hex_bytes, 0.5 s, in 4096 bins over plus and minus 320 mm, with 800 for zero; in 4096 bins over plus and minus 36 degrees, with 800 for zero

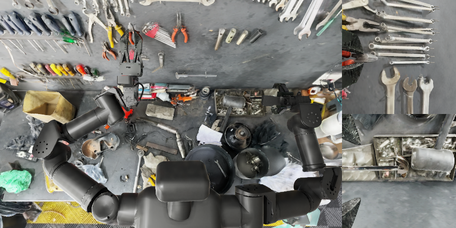R 534 1057 481, 1 88 48, 1 -48 88, 95. L -155 643 564, 1 -42 91, 100 0 -2, 19. Camera 1273, -1 94 34, 100 1 0

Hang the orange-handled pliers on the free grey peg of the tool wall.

8008008008008008000017E180C840800800800FFF
